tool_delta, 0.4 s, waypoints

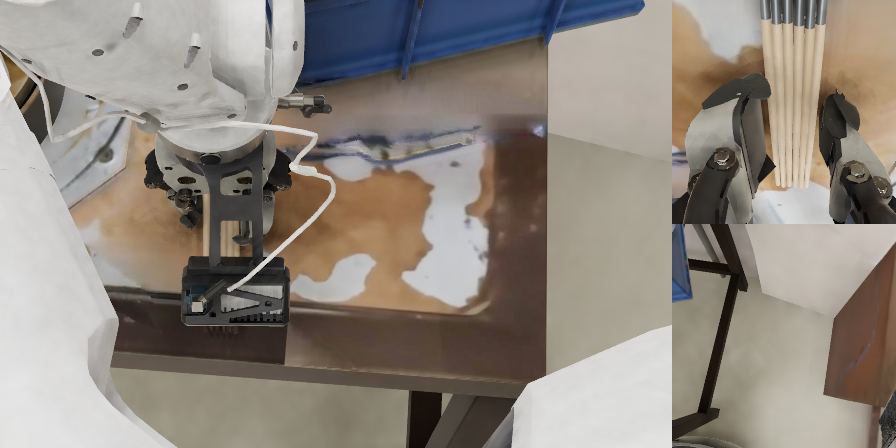R 466 547 442, -8 57 82, 99 -1 10, 120. L -37 832 371, 1 100 0, -100 1 -3, 25. Camera 845, 5 92 40, 100 -6 0

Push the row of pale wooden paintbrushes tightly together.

L500500495500500500524
